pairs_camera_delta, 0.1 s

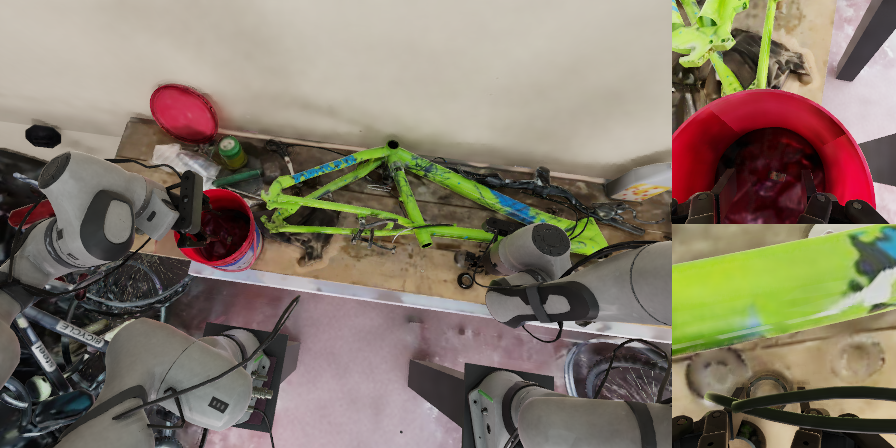R 409 127 1003, 1 28 96, 96 27 -8, 47. L -290 6 843, 40 26 88, 3 95 -30, 57. Camera 1007, 0 -29 -96

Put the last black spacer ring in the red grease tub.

R: position x=+0 y=+0 z=+0 rotation rx=-0.2 ry=-0.1 rz=+0.1 grip=+1 | L: rotation rx=+0.0 ry=-0.1 rz=+0.0 grip=+1
